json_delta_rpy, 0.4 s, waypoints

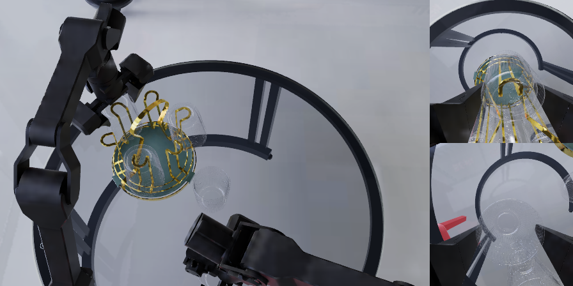R 82 -33 83, 11 29 -95, 94 -35 0, 74. L 386 184 157, 4 -3 -100, 79 -61 5, 66. Camera -107 -36 952, 47 2 -88, 4 -100 0

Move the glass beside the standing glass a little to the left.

{"right": {"position": {"x": -0.3, "y": 15.9, "z": 28.3}, "rotation": {"roll": -0.2, "pitch": 0.0, "yaw": 0.6}, "grip": 0.62}, "left": {"position": {"x": 1.9, "y": 1.8, "z": -9.5}, "rotation": {"roll": 0.3, "pitch": 1.6, "yaw": 0.0}, "grip": 0.95}}
